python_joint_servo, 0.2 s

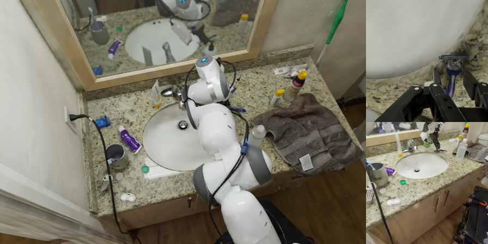R joints -6 52 -34 -78 6 117 105, 570 -419 19, -28 -24 -93, 66 -75 0, 36. Camera 201 171 1172, 35 -29 -89, -65 -76 0
arm.servo_j([-0.101, 0.909, -0.587, -1.362, 0.099, 2.044, 1.832])
arm.gripper.move(0.036)

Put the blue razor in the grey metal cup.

arm.servo_j([-0.103, 0.916, -0.587, -1.355, 0.097, 2.042, 1.834])
arm.gripper.move(0.033)
